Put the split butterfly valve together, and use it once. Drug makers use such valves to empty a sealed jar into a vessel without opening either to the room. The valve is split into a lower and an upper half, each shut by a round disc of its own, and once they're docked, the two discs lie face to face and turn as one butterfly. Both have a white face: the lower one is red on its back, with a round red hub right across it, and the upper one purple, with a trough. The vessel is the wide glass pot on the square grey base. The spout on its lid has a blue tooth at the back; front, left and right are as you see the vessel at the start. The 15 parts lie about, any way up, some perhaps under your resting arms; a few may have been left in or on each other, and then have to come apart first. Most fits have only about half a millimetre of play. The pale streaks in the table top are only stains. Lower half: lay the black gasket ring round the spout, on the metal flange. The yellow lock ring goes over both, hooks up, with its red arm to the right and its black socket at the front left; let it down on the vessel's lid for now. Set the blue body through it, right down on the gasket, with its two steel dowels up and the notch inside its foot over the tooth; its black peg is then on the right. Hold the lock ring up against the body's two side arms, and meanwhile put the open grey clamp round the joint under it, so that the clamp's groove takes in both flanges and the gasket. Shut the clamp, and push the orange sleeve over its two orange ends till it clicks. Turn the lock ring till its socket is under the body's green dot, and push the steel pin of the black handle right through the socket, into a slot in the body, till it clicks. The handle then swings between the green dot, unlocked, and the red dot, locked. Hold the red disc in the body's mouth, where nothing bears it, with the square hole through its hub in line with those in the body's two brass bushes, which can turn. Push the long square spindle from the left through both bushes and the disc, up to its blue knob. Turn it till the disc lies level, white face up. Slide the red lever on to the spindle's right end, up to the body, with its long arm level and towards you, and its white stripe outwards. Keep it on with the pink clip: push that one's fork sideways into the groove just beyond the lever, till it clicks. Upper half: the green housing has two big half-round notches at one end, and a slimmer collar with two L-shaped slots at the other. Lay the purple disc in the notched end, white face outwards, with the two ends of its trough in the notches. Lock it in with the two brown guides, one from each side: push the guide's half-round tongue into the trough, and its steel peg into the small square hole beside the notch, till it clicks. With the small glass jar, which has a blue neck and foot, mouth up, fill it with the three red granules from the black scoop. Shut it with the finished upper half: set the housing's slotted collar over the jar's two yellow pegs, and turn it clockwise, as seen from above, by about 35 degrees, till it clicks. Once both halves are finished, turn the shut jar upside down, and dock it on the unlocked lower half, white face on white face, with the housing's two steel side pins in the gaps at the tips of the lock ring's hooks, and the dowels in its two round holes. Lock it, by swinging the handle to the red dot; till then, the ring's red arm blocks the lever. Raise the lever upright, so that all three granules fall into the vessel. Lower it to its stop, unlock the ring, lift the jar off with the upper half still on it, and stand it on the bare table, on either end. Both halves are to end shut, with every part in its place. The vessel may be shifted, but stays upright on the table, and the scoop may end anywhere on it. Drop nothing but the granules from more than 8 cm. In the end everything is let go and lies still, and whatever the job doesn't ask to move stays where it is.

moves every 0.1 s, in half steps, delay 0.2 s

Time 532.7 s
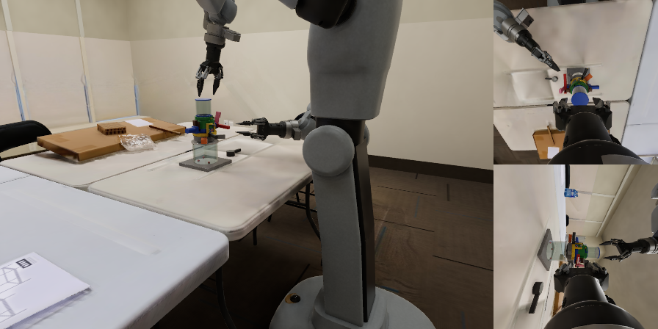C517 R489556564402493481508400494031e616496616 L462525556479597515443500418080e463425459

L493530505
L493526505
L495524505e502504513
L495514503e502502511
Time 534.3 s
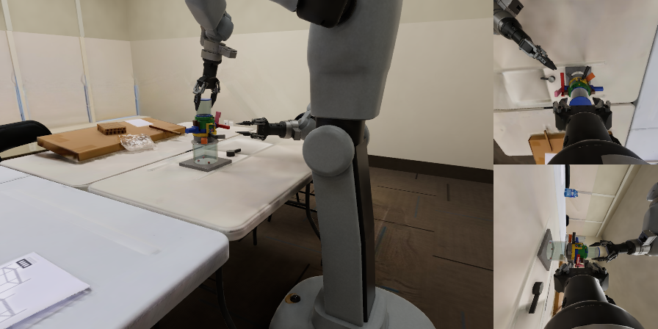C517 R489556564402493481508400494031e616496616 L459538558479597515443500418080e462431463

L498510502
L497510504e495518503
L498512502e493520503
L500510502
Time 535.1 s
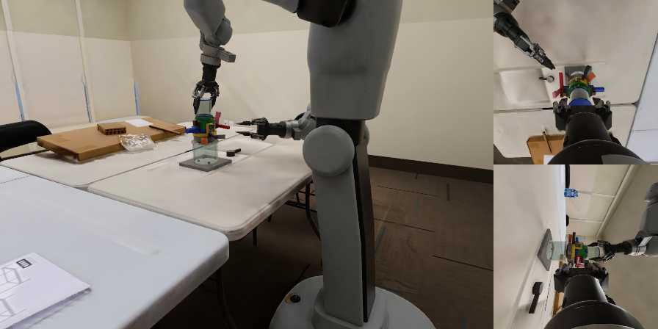C517 R489556564402493481508400494031e616496616 L458541558479597514444500417080e461434463

L500502502500500500460
L500502500500500500460
L500502500500500500460
L500502500500500500460
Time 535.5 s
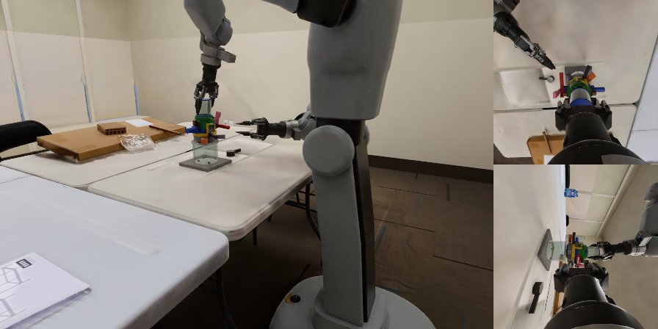C517 R489556564402493481508400494031e616496616 L458541558479597515444500417061e461434464

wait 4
L500498500
L500494500
L500494500
L500490500
L500488502
L499488504504500501490
L499488504
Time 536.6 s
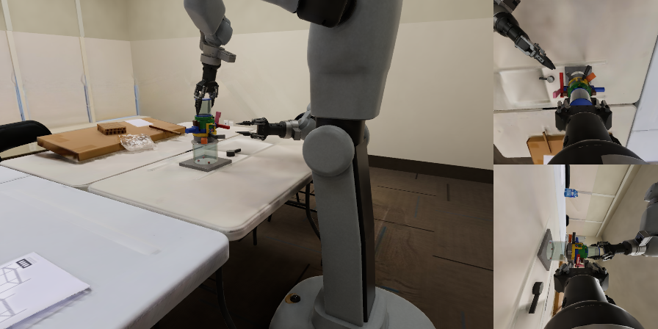C517 R489556564402493481508400494031e616496616 L458541558479597514444500417061e461434463

L499486504
L499486506504502501490
L499486504
L499484504
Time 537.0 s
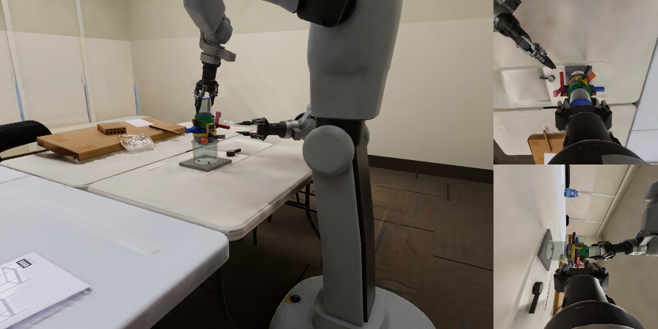C517 R489556564402493481508400494031e616496616 L458540558479596516444501417061e461434462

L499482506504502501490
L499484504e498500487
L499484504
L499484504504502501490
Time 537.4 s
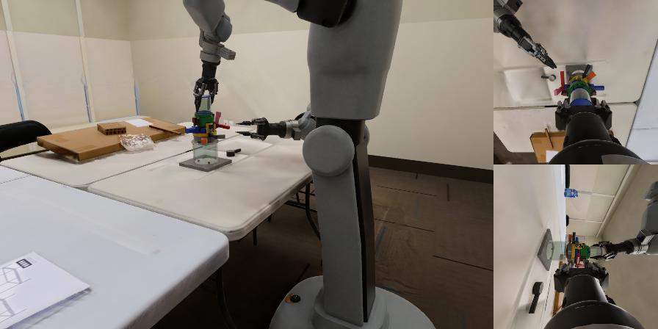C517 R489556564402493481508400494031e616496616 L458538558479596518443503418061e461433461

L500500500500500500490
L500500500
hold
L498496502
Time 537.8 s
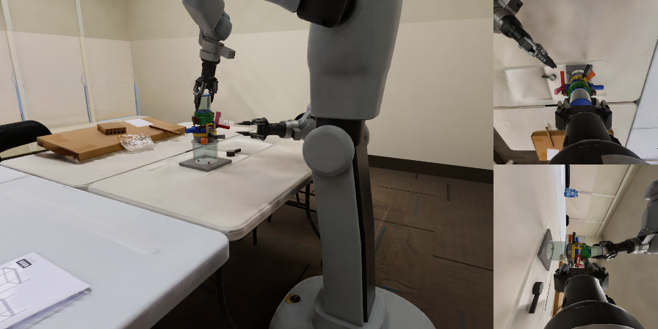C517 R489556564402493481508400494031e616496616 L458537558479596518443503418061e460433459

L498496502
L498496502
L498488500
L498480500
L500448502
L502420502
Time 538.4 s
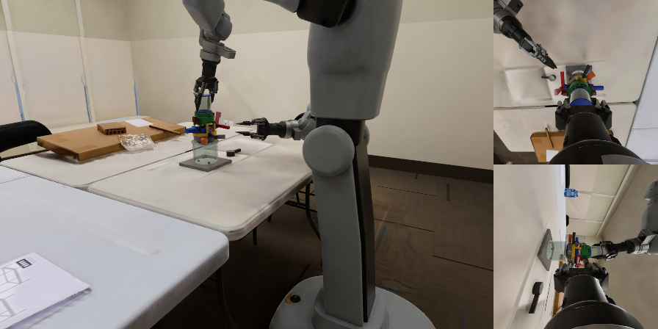C517 R489556564402493481508400494031e616496616 L458537558479596518443503418061e461432460

L506400499
L514400491
L519402487
L521404486e532430472
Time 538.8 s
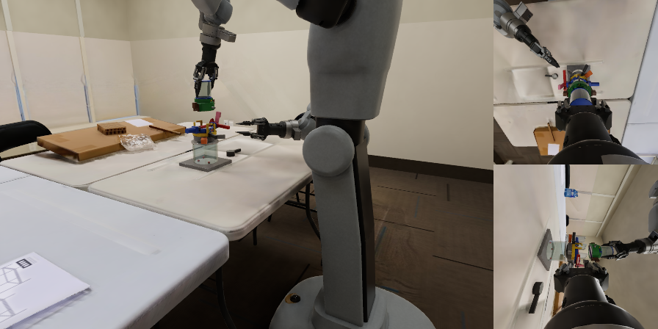C517 R489556564402493481508400494031e616496616 L459522557479596517443502418061e463426456

L512442492e526448481
L500478500
L500504498
hold
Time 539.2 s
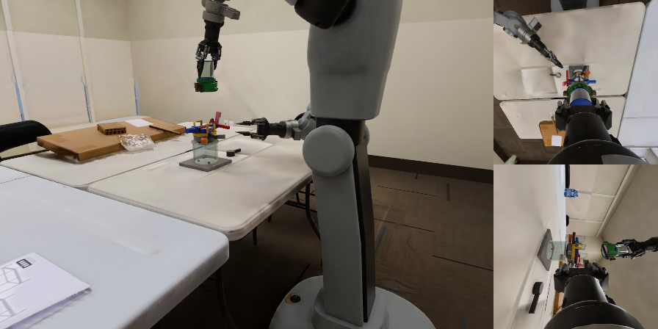C517 R489556564402493481508400494031e616496616 L462507555479596518443503418061e467416452

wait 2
L503506486e496504487
L506522448497498504490e490512466
L512540407493494505490e485522442
L524550387489496504490e484528434
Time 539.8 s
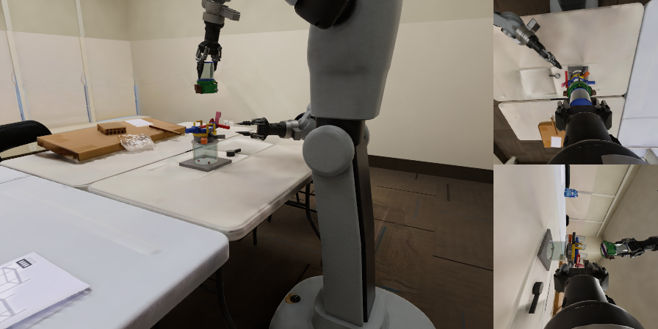C517 R489556564402493481508400494031e616496616 L462508552478596518443502418061e467417450

L529546394489496504490e487526440
L524532427493498503490e494518460
L514514468e498508481
L504502491
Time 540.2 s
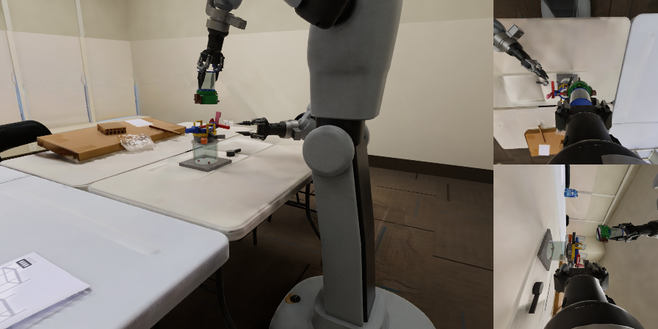C517 R489556564402493481508400494031e616496616 L465517533474596511447496415061e464421439

hold
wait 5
L498510498e498506502
L492540490e490524498
L490582478498498500490e479548494
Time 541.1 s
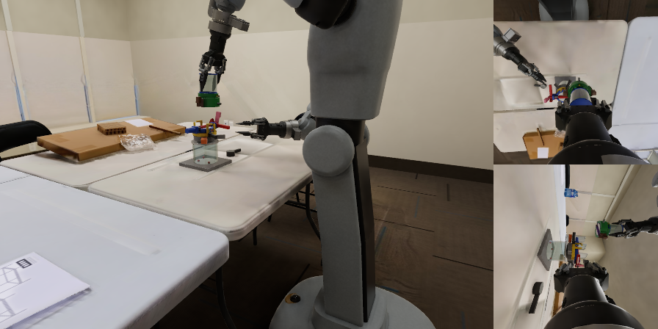C517 R489556564402493481508400494031e616496616 L466518530474596511447495415061e463423437

L494620460e474570489
L506644450e473586482
L520654439e476594475
L539654434499504494490e483596470
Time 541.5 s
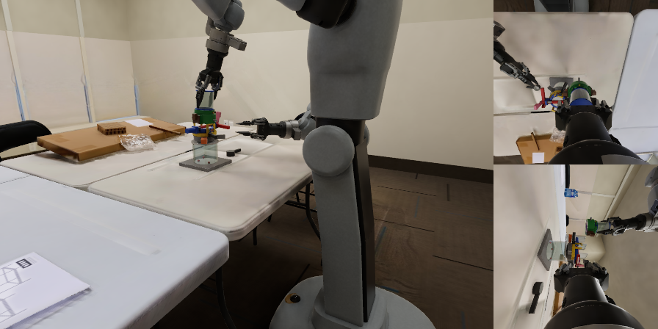C517 R489556564402493481508400494031e616496616 L463535526472595511448494415061e460433435

L556646433502506492490e490592466
L566628435502506492490e497582465
L568602442502506492490e502570470
L560574455502506492490e503552474
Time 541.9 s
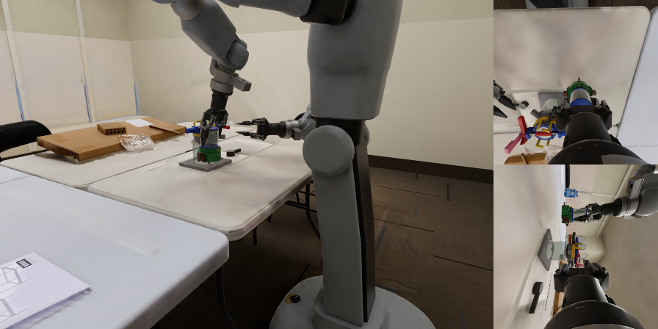C517 R489556564402493481508400494031e616496616 L469564514474596513446496416061e457452429

L542544472501504494490e503530484
L521518488e501512494
L509506498
L504502499
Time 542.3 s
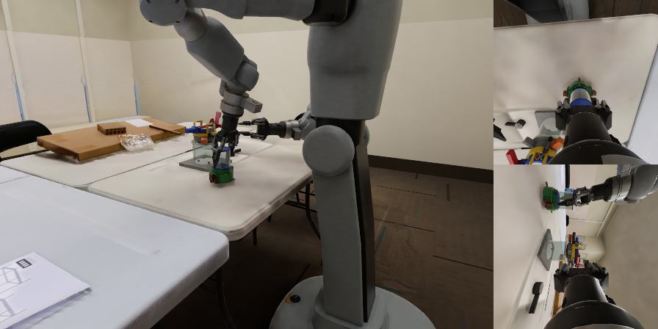C517 R489556564402493481508400494031e616496616 L478577506478596515443500418061e457461425

L504502499
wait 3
L502506500
L502510500
L500508498
L498506498
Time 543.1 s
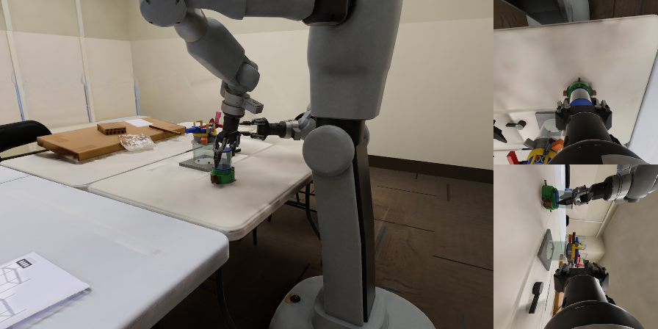C517 R489556564402493481508400494031e616496616 L479578506478596515443500418061e457462425

L498506500
L498506500
L498506500
L498504500
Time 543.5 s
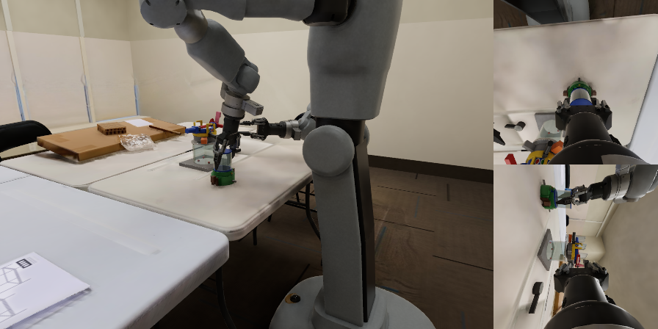C517 R489556564402493481508400494031e616496616 L479579506478596515443500418061e457462425

hold
hold
hold
L500502500500500500520
L500502500500500500520
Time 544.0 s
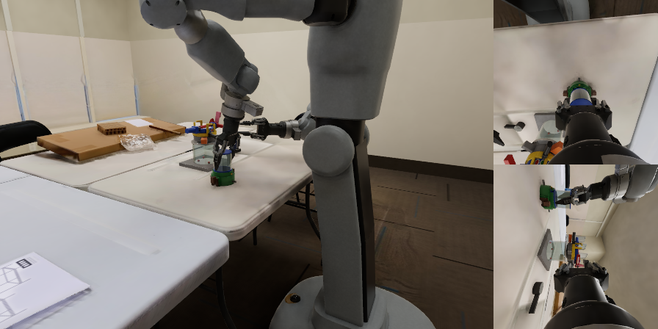C517 R489556564402493481508400494031e616496616 L479579506478596515443500418061e457462425

L500502500500500500518
L500500498500500500506
hold
hold
